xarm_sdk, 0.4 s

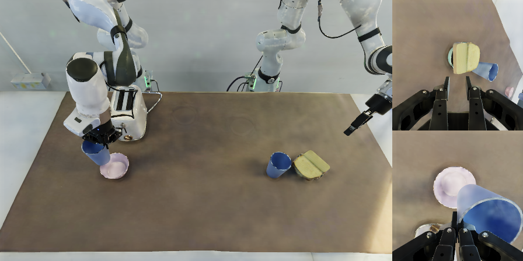R 630 -354 204, 3 -13 -99, 22 -97 14, 3. L 549 568 183, 36 -53 -77, 43 -64 64, 30. Camera 1047 -36 891, -58 1 -82, 0 100 1
right.set_servo_cartesian([630.1, -353.7, 204.1, 172.1, 0.3, 12.6])
right.set_gripper_position(32)
left.set_servo_cartesian([549.5, 568.3, 183.2, 140.3, -0.1, 34.3])
left.set_gripper_position(290)

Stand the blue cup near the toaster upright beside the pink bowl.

right.set_servo_cartesian([630.6, -422.8, 191.2, 173.0, 0.0, 14.4])
right.set_gripper_position(0)
left.set_servo_cartesian([549.5, 568.3, 183.2, 140.4, -0.1, 34.3])
left.set_gripper_position(294)
